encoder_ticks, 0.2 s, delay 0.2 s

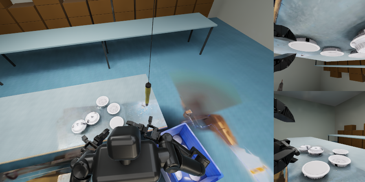R joints 14 -51 20 -145 -128 15 -13, 293 12 195, 43 90 -7, -3 -6 -100, 71. L joints 50 17 27 -138 119 39 18, 299 198 63, 77 -54 -34, 28 -19 94, 33. Camera -119 -64 1130, 63 -2 -78, -7 -100 -3
2213,1472,2271,393,588,2220,1900,71,2616,2244,2350,481,3405,2495,2252,33

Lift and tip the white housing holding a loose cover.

2213,1472,2271,393,589,2219,1900,70,2580,2232,2302,532,3337,2500,2185,18
